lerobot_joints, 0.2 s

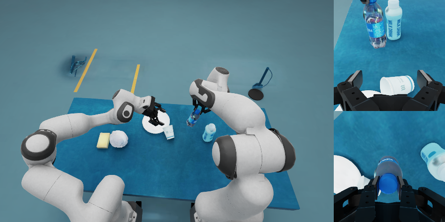R joints -6 5 8 -122 14 124 -15, 545 -198 231, -3 22 -98, -61 -78 -15, 27. L joints 69 64 -82 -131 23 145 29, 515 15 195, -4 -76 -65, -100 9 -4, 85. Camera -84 -15 1134, 57 1 -82, 1 -100 -1
{"right_j1.pos": -6.5, "right_j2.pos": 4.8, "right_j3.pos": 7.8, "right_j4.pos": -121.7, "right_j5.pos": 14.1, "right_j6.pos": 123.9, "right_j7.pos": -14.8, "right_grip.pos": 32, "left_j1.pos": 69.2, "left_j2.pos": 64.2, "left_j3.pos": -81.7, "left_j4.pos": -131.2, "left_j5.pos": 23.5, "left_j6.pos": 144.7, "left_j7.pos": 29.0, "left_grip.pos": 100}

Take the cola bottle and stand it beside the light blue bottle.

{"right_j1.pos": -5.7, "right_j2.pos": 4.1, "right_j3.pos": 7.4, "right_j4.pos": -126.2, "right_j5.pos": 6.4, "right_j6.pos": 131.6, "right_j7.pos": -10.8, "right_grip.pos": 15, "left_j1.pos": 65.6, "left_j2.pos": 66.2, "left_j3.pos": -80.5, "left_j4.pos": -125.2, "left_j5.pos": 23.5, "left_j6.pos": 136.9, "left_j7.pos": 33.8, "left_grip.pos": 100}
